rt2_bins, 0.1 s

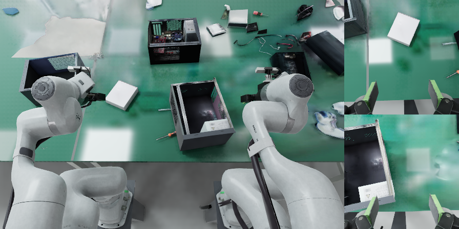R 351 -351 382, 44 1 -90, 2 -100 0, 87. L 350 362 397, 49 0 -87, 0 -100 0, 88. Camera -156 -6 1169, 48 2 -88, 1 -100 -1

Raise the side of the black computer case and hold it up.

0 130 146 120 129 136 131 17 128 128 128 128 128 128 0
